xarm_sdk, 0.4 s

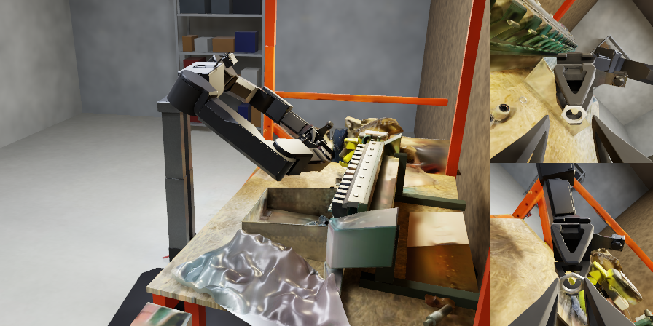R 537 156 201, -11 99 0, 71 8 70, 25. L 537 187 198, 12 -99 -2, -70 -10 70, 45. Base. Camera 532 -1683 797, -15 93 -34, 99 16 0
right.set_servo_cartesian([536.6, 156.3, 201.1, 90.0, -45.3, -173.6])
right.set_gripper_position(217)
left.set_servo_cartesian([537.0, 187.3, 198.3, 91.4, -45.2, 5.9])
left.set_gripper_position(382)
base.move(0.0, 0.0, 0.0)

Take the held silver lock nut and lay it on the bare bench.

right.set_servo_cartesian([536.5, 156.3, 201.0, 90.2, -45.4, -173.7])
right.set_gripper_position(0)
left.set_servo_cartesian([535.6, 178.4, 199.1, 90.5, -45.3, 5.7])
left.set_gripper_position(384)
